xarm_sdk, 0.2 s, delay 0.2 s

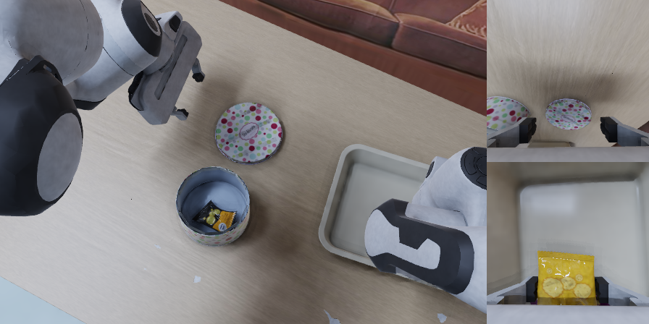R 540 -193 37, 1 0 -100, 100 6 1, 60. L 587 293 95, 7 -51 -85, 99 14 0, 78. Camera 173 -25 873, 38 19 -90, 44 -90 0
right.set_servo_cartesian([540.3, -193.3, 37.0, 179.4, -0.1, 93.3])
right.set_gripper_position(657)
left.set_servo_cartesian([586.5, 292.7, 95.3, -179.8, 31.3, 98.4])
left.set_gripper_position(850)

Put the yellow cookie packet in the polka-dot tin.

right.set_servo_cartesian([500.0, -95.9, 109.7, 179.8, -0.2, 92.2])
right.set_gripper_position(616)
left.set_servo_cartesian([586.3, 292.8, 95.6, -179.8, 31.3, 98.4])
left.set_gripper_position(844)
